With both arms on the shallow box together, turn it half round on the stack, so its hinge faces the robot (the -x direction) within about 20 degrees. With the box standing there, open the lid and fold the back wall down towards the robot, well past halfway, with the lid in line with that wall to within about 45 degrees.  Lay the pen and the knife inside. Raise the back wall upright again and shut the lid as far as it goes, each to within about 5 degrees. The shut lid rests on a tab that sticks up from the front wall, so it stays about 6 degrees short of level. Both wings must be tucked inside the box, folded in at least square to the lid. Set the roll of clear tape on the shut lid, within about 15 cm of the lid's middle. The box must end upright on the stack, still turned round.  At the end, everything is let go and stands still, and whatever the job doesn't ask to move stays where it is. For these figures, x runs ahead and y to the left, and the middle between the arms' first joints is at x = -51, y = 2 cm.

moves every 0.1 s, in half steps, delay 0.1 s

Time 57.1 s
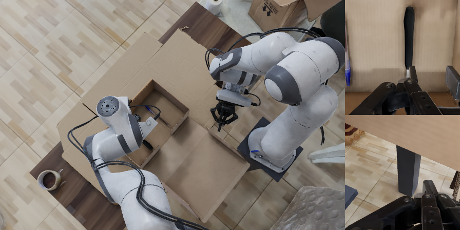C576 R547825311475549416404501529000e583682324 L452796301508599492435499424039e491679207

L442500498482504477500
R497498499 L442508503482504477500
R497498499 L448512503482504479500
R497498499 L453512503484504478500
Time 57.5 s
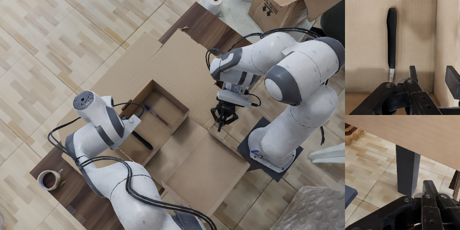C576 R547826311474549416404500530000e583682324 L444794298517597484435499424039e489682213

L455510505487504481500e462536561
L461508505490504482500e463534553
L468506506492504484500
L475504506495504485500
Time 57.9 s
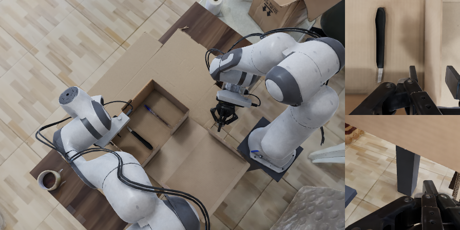C576 R547825310475549417404500529000e583682324 L437796296525594476435498424039e484686222

L479504507496504487500
L483504506496504487500
L483504506496502487500
L484504508496502487500
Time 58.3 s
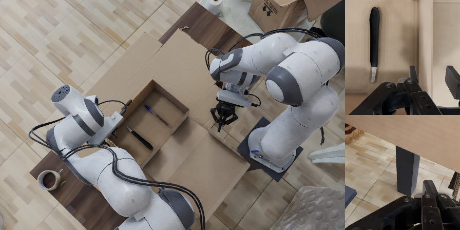C576 R547825310474549417404500529000e583682324 L434796295528592473435497424039e482688225

L488504508498502488500
L492502509499504490500
L497502509501504491500
L499500509502504493500
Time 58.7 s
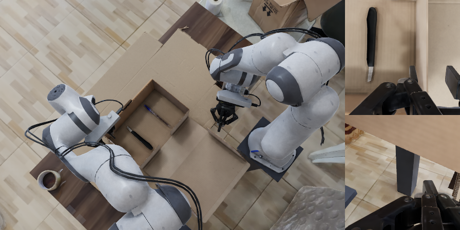C576 R547825310474549417404500529000e583682324 L432797295530591471435497424039e480690227

L501500508502504493500
L501500508502504493500
L500502506502502493500
L497502505
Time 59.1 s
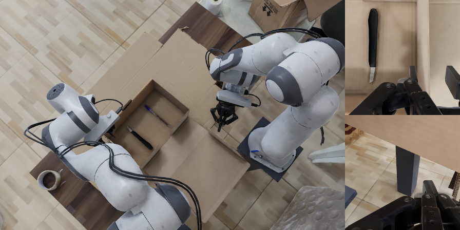C576 R547825310474549417404500529000e583682324 L432797295531590471434498425039e480691228

hold
hold
hold
hold
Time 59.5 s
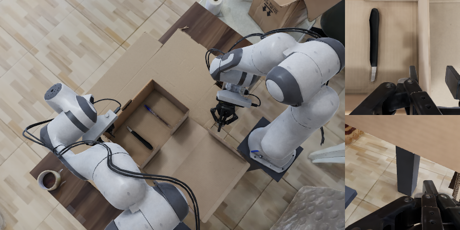C576 R547825310474549417404500529000e583682324 L432797296533590471434500425039e479692229

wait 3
R496504489 L501530497
R493510479 L501560497
R492516469 L501586497
R492520463 L499576498501500502462
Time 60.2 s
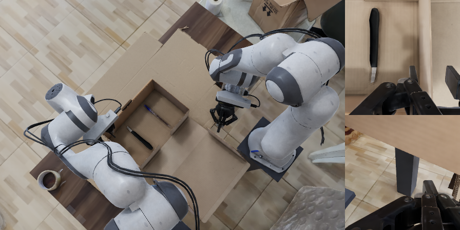C576 R546826309474549417405500530000e583682323 L432800296534589470434500425039e478692230

R492524458 L499554498503500503462
R492526458 L500526500503500503466
R494528458 L498508501505500503476
R492510463 L500502500505500503486
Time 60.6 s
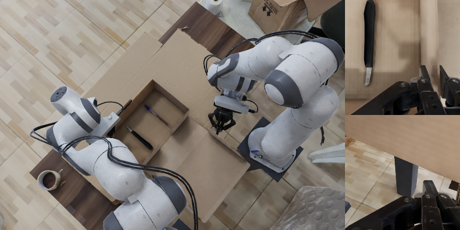C576 R544827305473549417405501531000e582682323 L432808296534589469434499425015e477695233

R489490466 L500502500505500503500
R486460484 L500502500505500503500
R483432499505498503500
R482424504
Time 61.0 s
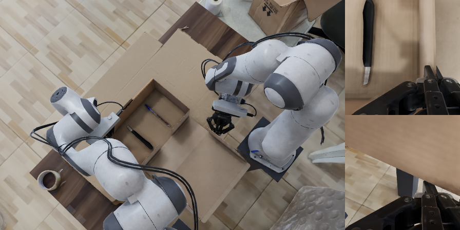C576 R543828301475549417405502530000e580682322 L432808296534589470434499425003e478695233

R478408510504504501500 L503502497
R473398513504506501500 L506502498
R477408512504506501500 L506502498
R470408518504512501500 L508502497
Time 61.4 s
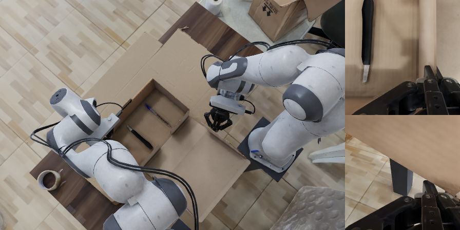C576 R538818304472553420406501534000e592677311 L431808296533590472434500425003e478694232

R466410524504518501500 L508502497
R471420520504518501500 L508502497
R462424525504524501500 L508502497
R453426530504530499500 L506502498
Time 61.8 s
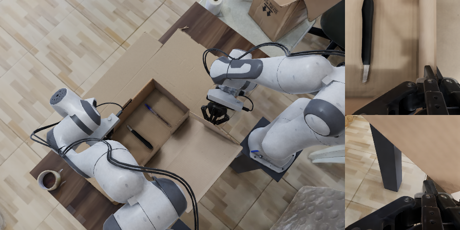C576 R532808309465558426410501543000e603676301 L431808296533590472434500425003e478694232

R459440522502526499500 L506502498
R448448528504532501500 L504502499
R439454533506540500500
R432460536504546499500
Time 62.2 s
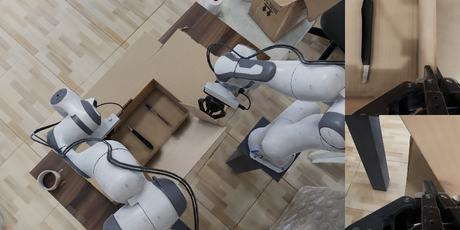C576 R525801315455560434417501556000e611677293 L432808296533590472434500425003e478694232

R432464536504548499500
R444472527502538499500
R456480519501528502500
R464486512501518502500
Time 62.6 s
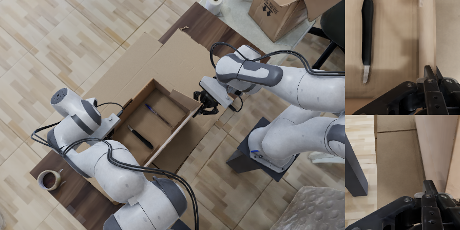C576 R516797321442562447433501574000e615678288 L432808296533590472434500425003e478694232

R466490511499514503500
R473492507498508501500 L499502496
R476492504 L499502496
R497470492 L496502495
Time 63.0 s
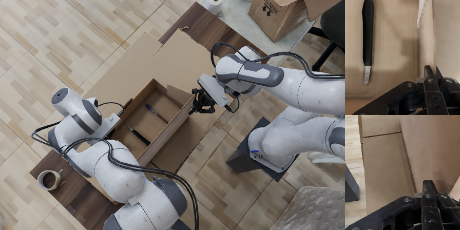C576 R513796323438562452439500579000e616678287 L432808296533590471433500425003e478694232

R513446483 L496500495
R531426473e581546401 L496500495
R545408464504496501500e602570369 L496500495
R554402459509496501500 L496502495
